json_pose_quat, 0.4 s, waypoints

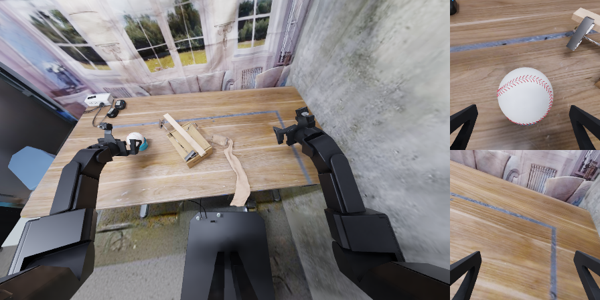R 578 -234 190, 90 23 -38, 34 -91 24, 99. L 551 474 93, 79 -3 -61, -4 -100 -1, 99. Base. Camera 218 24 589, 50 0 -86, 0 -100 0
{"right": {"position": [0.578, -0.234, 0.190], "rotation": [0.003, 0.804, 0.210, 0.556], "gripper": 0.099}, "left": {"position": [0.551, 0.474, 0.093], "rotation": [0.005, 0.898, -0.021, 0.440], "gripper": 0.099}, "base": [0.000, 0.000, 0.000]}

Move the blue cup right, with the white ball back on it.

{"left": {"position": [0.586, 0.472, 0.062], "rotation": [0.006, 0.899, -0.019, 0.438]}}
